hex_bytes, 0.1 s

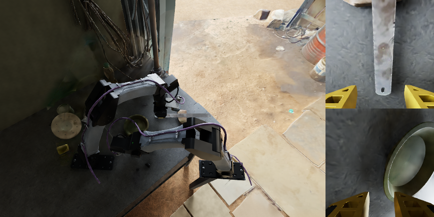R -124 787 279, -11 84 54, -20 -55 81, 22. L -4 779 433, 10 99 -1, -5 0 -100, 45. Camera 835, 0 87 50, 100 0 0

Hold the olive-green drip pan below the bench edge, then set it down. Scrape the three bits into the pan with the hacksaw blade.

800800800800800800C4B800800800800800800860
